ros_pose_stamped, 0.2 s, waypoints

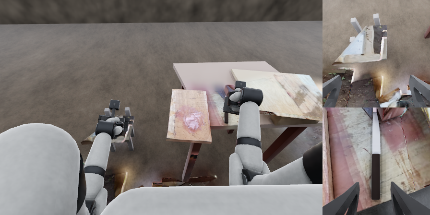R 587 -290 83, 57 -17 -80, -29 -96 0, 41. L 582 275 -3, 72 11 -69, -1 -99 -17, 89. Base. Camera 65 58 629, 70 -2 -72, -2 -100 1
right_pose: {position: {x: 0.5869, y: -0.2904, z: 0.0827}, orientation: {x: 0.940, y: -0.138, z: 0.309, w: 0.046}}
right_gripper: {position: 0.0412}
left_pose: {position: {x: 0.5820, y: 0.2752, z: -0.0026}, orientation: {x: -0.918, y: 0.039, z: -0.388, w: 0.075}}
left_gripper: {position: 0.0893}
base: {forward: 0.0000, left: 0.0000, turn_left: 0.000}

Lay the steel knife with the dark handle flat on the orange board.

right_pose: {position: {x: 0.5960, y: -0.2903, z: 0.0733}, orientation: {x: 0.940, y: -0.138, z: 0.309, w: 0.046}}
right_gripper: {position: 0.0424}
left_pose: {position: {x: 0.5819, y: 0.2760, z: -0.0028}, orientation: {x: -0.918, y: 0.040, z: -0.388, w: 0.076}}
base: {forward: -0.0005, left: -0.0003, turn_left: 0.000}
